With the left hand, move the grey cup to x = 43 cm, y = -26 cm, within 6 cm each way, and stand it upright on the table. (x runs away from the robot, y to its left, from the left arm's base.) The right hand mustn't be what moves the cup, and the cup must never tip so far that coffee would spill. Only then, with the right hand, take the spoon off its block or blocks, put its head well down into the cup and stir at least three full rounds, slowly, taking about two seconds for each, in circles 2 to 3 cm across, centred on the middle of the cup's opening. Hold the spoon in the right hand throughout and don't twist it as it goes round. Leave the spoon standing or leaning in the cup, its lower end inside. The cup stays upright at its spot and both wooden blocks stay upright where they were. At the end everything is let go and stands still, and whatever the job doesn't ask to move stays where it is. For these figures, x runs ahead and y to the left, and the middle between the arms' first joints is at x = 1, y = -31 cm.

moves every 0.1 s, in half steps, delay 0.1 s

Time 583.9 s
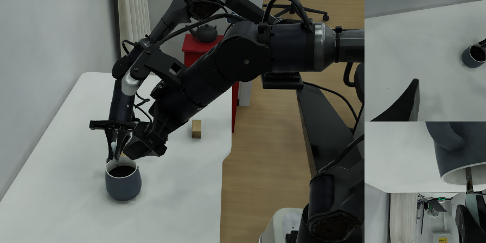C537 R457659419489558419599501487009 L482598368438576521530498595099

R507500481
R512500476
R516500480
R517500487
R520500491
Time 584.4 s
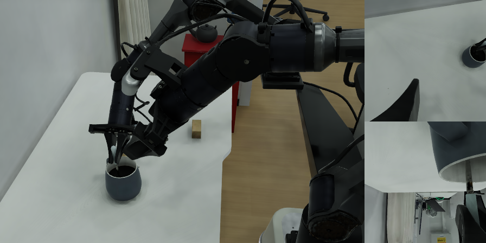C537 R459660415491558419599500488009 L482598368438576521530498595099

R522498500
R521494506
R521492510
R516492515
R510492522
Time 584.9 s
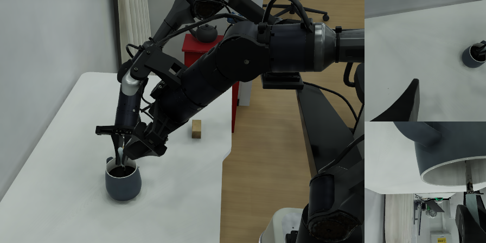C537 R463660415491558419599499488009 L482598368438576521530498595099

R506492525
R497492526
R489492528
R485490526
R482490519
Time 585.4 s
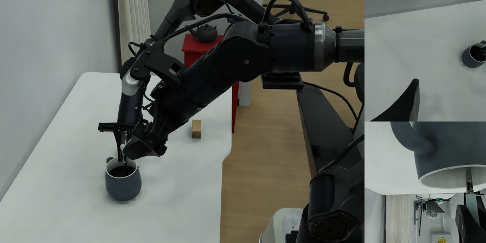C537 R463660418490558419599499487009 L482598368438576521530498595099

R479492513
R478494508
R484498501
R485500495
R485500491
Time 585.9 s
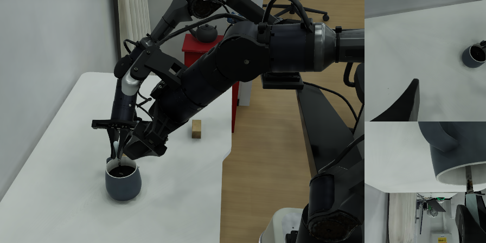C537 R459659419489558419599501487009 L482598368438576521530498595099

R495500485
R503500482
R508498479
R507500483
R508500487
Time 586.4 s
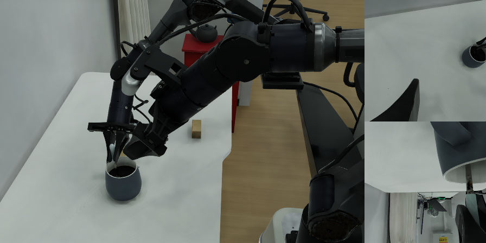C537 R457659417490558419599500487009 L482598368438576521530498595099

R512500492
R514500492
R518500491
R513496494
R507492497
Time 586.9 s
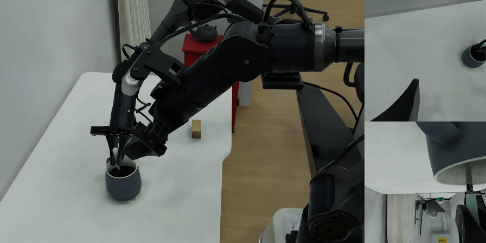C537 R460660415491558419599499488009 L482598368438576521530498595099

R502492500
R500492502
R502492500
R502492502
R502494500
hold
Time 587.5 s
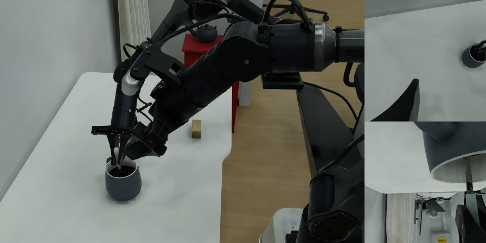C537 R460660414491558419599499488009 L482598368438576521530498595099

hold
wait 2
R499504496506500499492
R499506492511500498492
R497512483523498498492
R494514477533498500492
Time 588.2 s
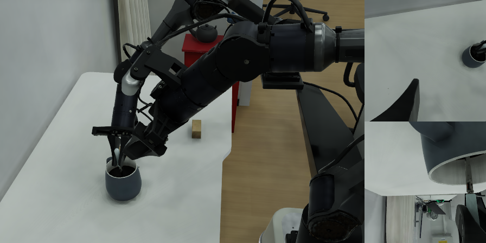C537 R461660414491560420599499487009 L482598368438576521530498595099

R494516475537498499492
R496520477537500499492
R497520485529500497492
R495520493523502498492
R496518501514502499527
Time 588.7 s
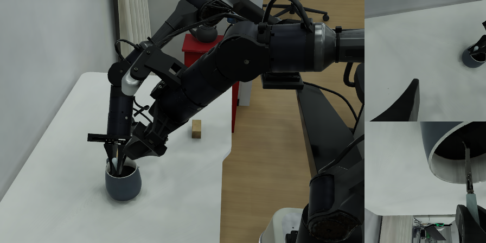C537 R460661408493575435599500489009 L482598368438576521530498595099

R495514503508502499527
R495510503504500501520
R493510503
R495510503
R498508502
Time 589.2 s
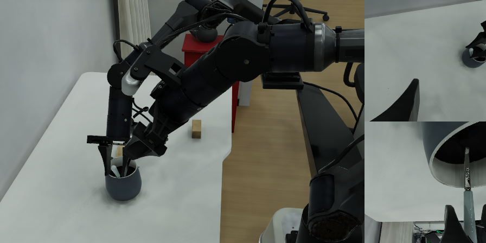C537 R460663408493579439599500489034 L482598368438576521530498595099

R498504502
R499492506500500500520
R500484510500500500520
R504460525500500500529
R507436538500500500520
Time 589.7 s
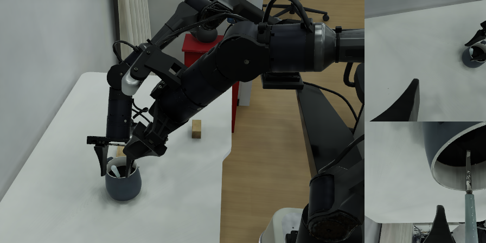C537 R460663409493579439599501490057 L482598368438576521530498595099

R509410554498500500529
R508398567498500500520
R511402565500500498520
R513412561500500498511
R514438545501500496506
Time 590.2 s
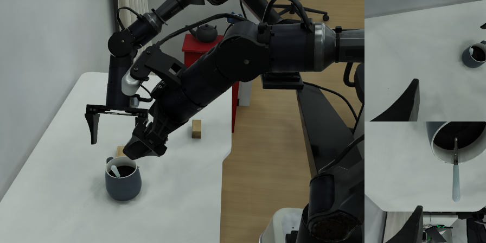C537 R460647417491579439599502489094 L482598368438576521530498595099

R514460533
R511480520
R510492514
R508498510
R508496510
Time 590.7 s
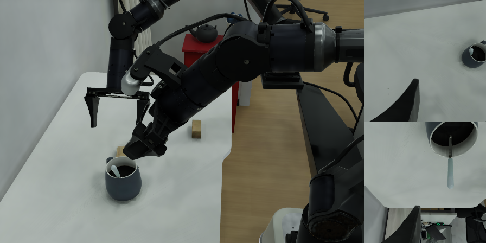C537 R461638422492579439599502489099 L482598368438576521530498595099

R506496509
R506498509
R505498507
R503498505
R502498500
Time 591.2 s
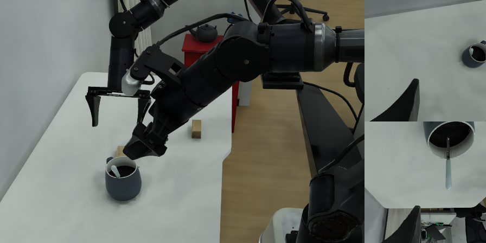C537 R462638423493579439599501489099 L482598368438576521530498595099

hold
hold
hold
hold
hold
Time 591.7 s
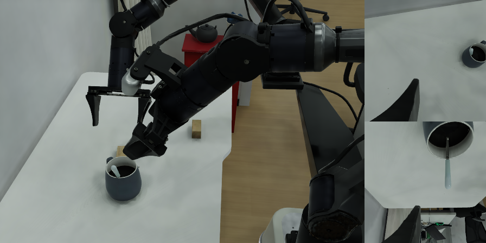C537 R462638423493579439599501489099 L482598368438576521530498595099

hold
hold
hold
hold
hold
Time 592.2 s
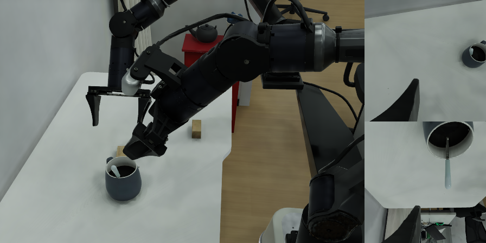C537 R462638423493579439599501489099 L482598368438576521530498595099

hold
hold
hold
hold
hold
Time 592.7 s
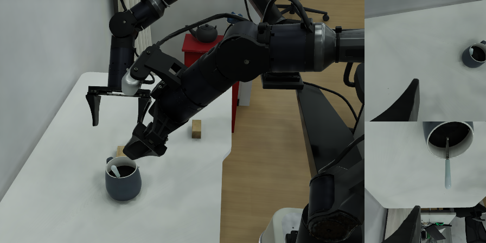C537 R462638423493579439599501489099 L482598368438576521530498595099

done
